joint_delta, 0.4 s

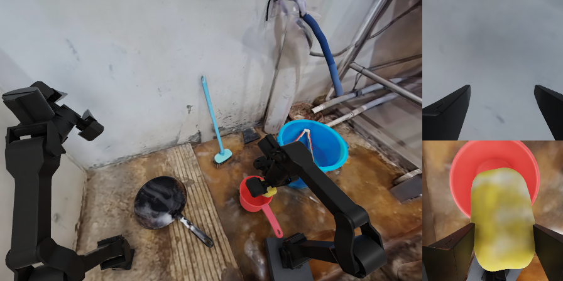R joints 21 77 72 -82 0 0, 205 -230 166, 6 2 -100, 36 -93 0, 50. L joints 15 70 93 -36 0 -119, 351 403 455, 94 25 -23, 6 52 85, 63. Camera -95 -11 796, 65 -1 -76, -1 -100 0

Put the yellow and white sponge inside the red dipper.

R510584555480501500494 L500500500500500500501
